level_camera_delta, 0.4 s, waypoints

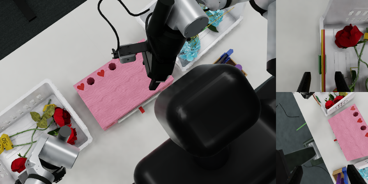R 35 914 229, -27 88 -39, -19 35 92, 78. L -312 1206 -38, -32 92 -25, -61 0 79, 43. Camera 1354, 0 98 19, 100 0 0

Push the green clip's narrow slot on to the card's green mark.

R500500500500500500499 L500431500500500500501
